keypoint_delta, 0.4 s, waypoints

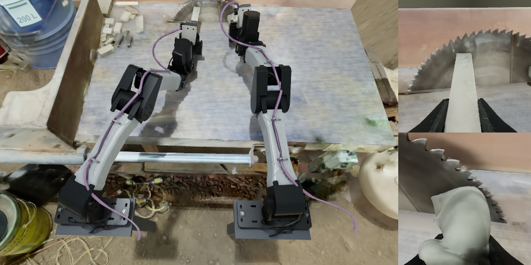R 161 698 811, -12 36 92, 99 0 13, 33. L -24 663 741, 15 -3 99, 99 1 -15, 23. Camera 726, 0 91 41, 100 0 0

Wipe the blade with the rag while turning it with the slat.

R500500500532500504468500496 L505464514485494501531495495
